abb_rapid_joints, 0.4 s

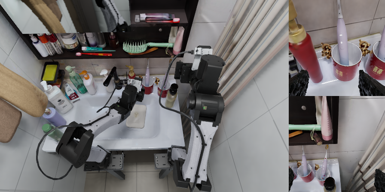R joints -10 64 108 -65 -4 -2, 265 -222 483, 93 -8 -37, -9 -100 0, 94. L joints -34 78 42 14 -16 -4, 373 -2 191, 89 -26 -37, -30 -95 -3, 57. Camera -160 -32 946, 53 -1 -85, -2 -100 -1
T_ROB_R: MoveAbsJ [-10.0,64.1,107.8,-65.4,-4.0,-2.1], vmax, fine, tool0;
T_ROB_R: g_MoveTo 94.0;
T_ROB_L: MoveAbsJ [-33.7,78.2,41.5,14.0,-16.5,-4.1], vmax, fine, tool0;
T_ROB_L: g_MoveTo 57.2;

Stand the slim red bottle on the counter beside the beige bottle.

T_ROB_L: MoveAbsJ [-19.5,78.4,42.3,18.4,5.7,3.4], vmax, fine, tool0;
T_ROB_L: g_MoveTo 57.1;
